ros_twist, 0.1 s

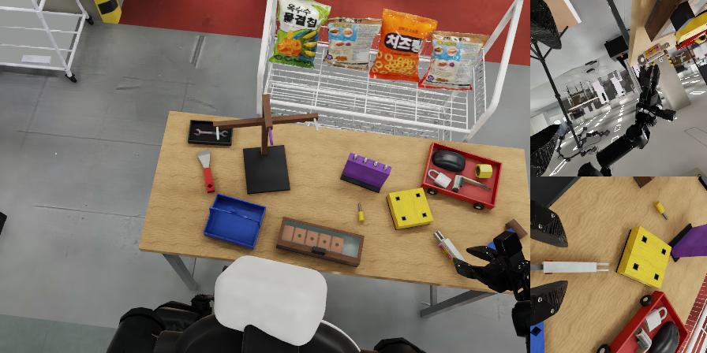R 346 -509 74, 47 35 -81, 60 -80 1, 45. L 133 -79 85, 3 -100 -1, -43 -2 90, 94. Camera -8 16 1328, 39 2 -92, 9 -100 2

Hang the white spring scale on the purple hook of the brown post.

right_twist: {linear: {x: 0.000, y: -0.017, z: -0.001}, angular: {x: -0.02, y: 0.02, z: -0.01}}
right_gripper: {position: 0.044}
left_twist: {linear: {x: 0.000, y: 0.000, z: 0.000}, angular: {x: 0.00, y: 0.00, z: 0.00}}
left_gripper: {position: 0.094}
